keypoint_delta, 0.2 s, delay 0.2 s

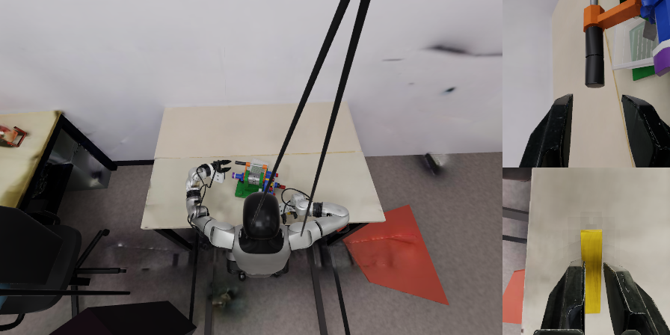R 192 1081 355, 0 100 1, -26 -1 96, 12. L -120 947 548, 81 35 48, -9 87 -49, 32. Camera 1119, -1 87 49, 100 1 0

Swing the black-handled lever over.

R509452513483499497478500468 L500500500501496502500504498
